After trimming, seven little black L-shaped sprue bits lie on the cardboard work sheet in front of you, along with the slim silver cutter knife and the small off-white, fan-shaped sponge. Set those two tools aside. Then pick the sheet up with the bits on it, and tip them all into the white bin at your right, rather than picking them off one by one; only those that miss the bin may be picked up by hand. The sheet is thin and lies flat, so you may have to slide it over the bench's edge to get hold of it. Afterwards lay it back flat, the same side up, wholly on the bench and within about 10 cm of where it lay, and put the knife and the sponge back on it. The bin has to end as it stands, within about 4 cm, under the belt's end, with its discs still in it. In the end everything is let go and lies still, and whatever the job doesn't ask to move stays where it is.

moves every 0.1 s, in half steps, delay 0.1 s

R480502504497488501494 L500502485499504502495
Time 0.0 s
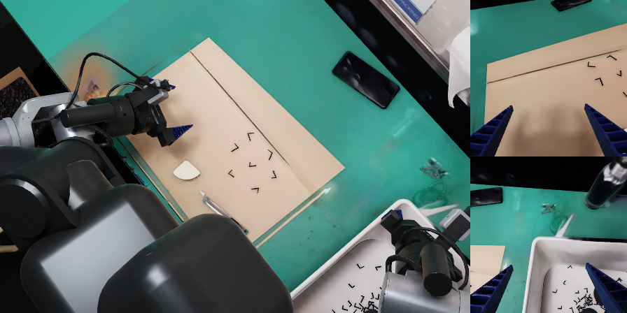C580 R595729252537582543573503432104e560701171 L472762326573561532541499409103e375677278

R462504506495476502494 L498504471499508506495
R440508510492466503491e521470479 L499508455498512510492
R429510511490458502494e526462477 L499508449498514510494
R414514513488450501491 L498508442499516511492
R400516515488446501494 L497510439499518511494
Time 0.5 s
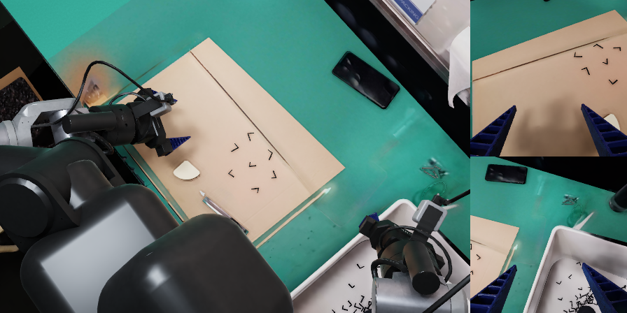C580 R581731254522586546589501455092e563697169 L472764317571566525533501406093e375675279

R396520515490446502491e519476507 L498512433497520512492
R394524515490446502493e523470513 L496514428497522512494
R397530512487446499490 L497512430497520512492
R392532514489446499493 L498512437498518510494
R390534513491448500491 L501508445497516507492
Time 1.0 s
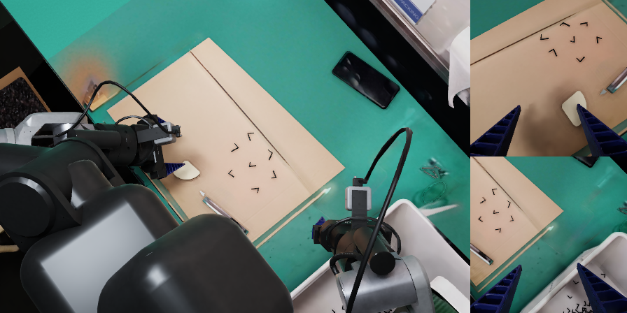C580 R554737258499590543600500502078e567694173 L470767300567573512516502401080e374673280

R392538509491450500494e509492548 L501508450497516505494
R394544506492452498491e507492552 L503504460498514504492
R399548504491454496494 L502504463498510504495
R398552501492456498491 L502502481
R402556498493458497493 L503500493
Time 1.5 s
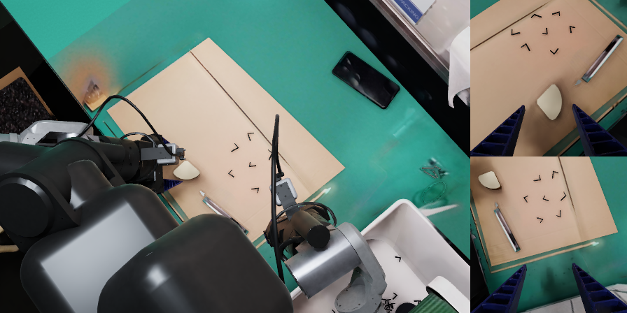C580 R527748260483593532590501545064e565696186 L470769289564577503505500400069e375673281

R403562495493462497490e479516554
R404564493495462497493e476514553
R423562491495466496491
R431558488495472496494
R448548489497480497491
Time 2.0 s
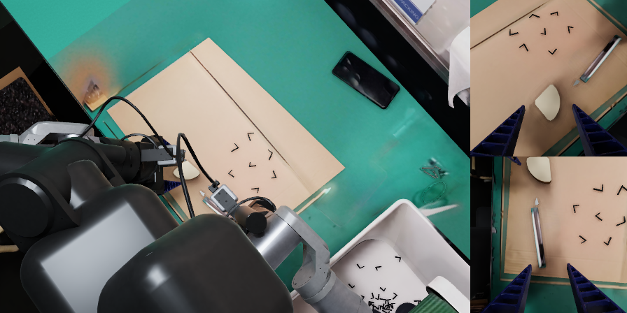C580 R504763260477595522570501571050e559701198 L471769289564577503505500400069e375673281

R457540489499484497494
R479522493499492497500
R493508497
hold
hold
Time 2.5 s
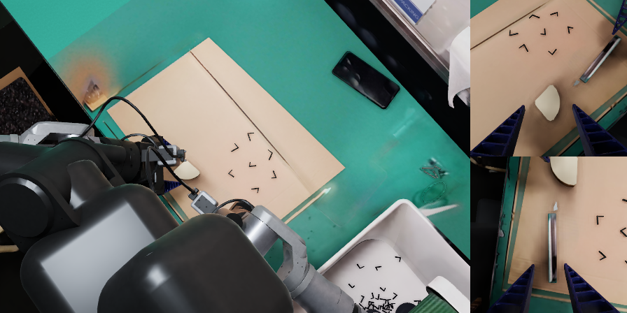C580 R497769258477596519563500577043e554705201 L471769289564577503504500400069e375674281

hold
R497522505 L505520503500498500500
R494542513500502500500 L511540505500494500500
R494554508 L506554507499492502500
R495558506 L504556506499492502500
R497548501 L501546503
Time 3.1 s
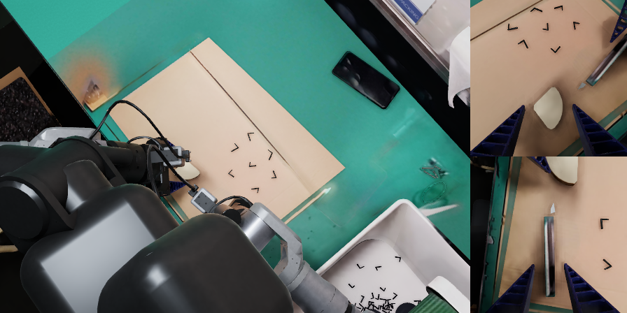C580 R496777261478595520564499577043e552706201 L473777290564577505508500400069e377681278

R499534497 L499532502
R501516498500502500464 L497518501500500500468
R499506497500502500464 L497508501500500500468
R498502499500500500478 L497502501500500500481
R498500499499500502492
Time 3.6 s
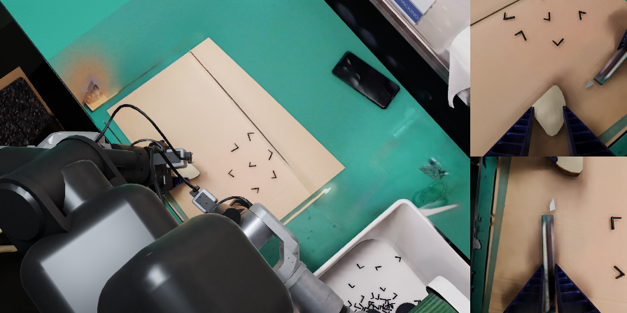C580 R496783261478596520565499576016e550708200 L473782290564576506509500400041e378685277

R498500499499500502492 L497502501
R498500499500500500492 L497502501
L497502501500500500506
hold
hold
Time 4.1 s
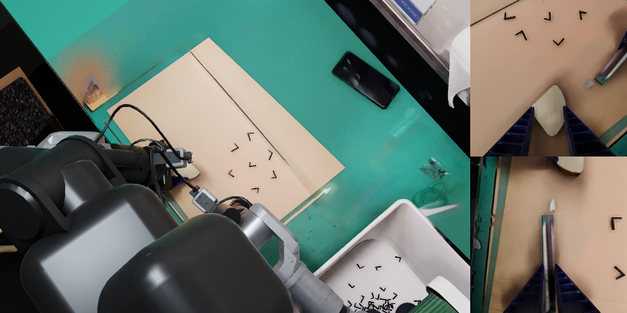C580 R496783261478596519565499576016e551708200 L473782290564576506509500400041e378685277

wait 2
R510486502 L498486510
R523472508 L496472522
R556466526501516498490 L496466551500488500500
R575468533501530498490 L493468572500478500500
R599474539503540499490 L491474595501472498500
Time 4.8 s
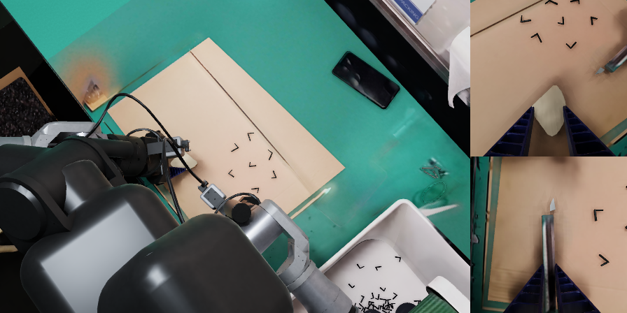C580 R502778263479596520570501572016e553706200 L471778297563577509515499401041e377682280

R611478545502544501490 L488478611501466498500
R623486548500548500490 L483484622502464501500
R625488549501550498490 L485488623502464501500
R626492547501550498490 L486492626503462499500
R626494547501550498490 L486494626503462499500
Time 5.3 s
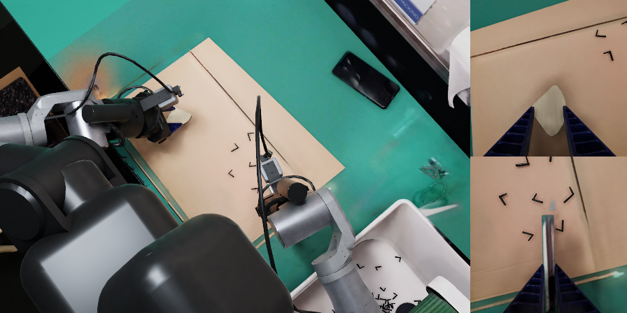C580 R530775273488596527592501538016e559701198 L467774326557577528545499411041e378683283

R627498546501550498490 L486498626503464499500
R624502547501550498490 L486500626501464498500
R624506547500550500490 L484506625500462500500
R625508545502550501490 L486508626502462501500
R618512541501548498490e485486551 L489512618503464499500
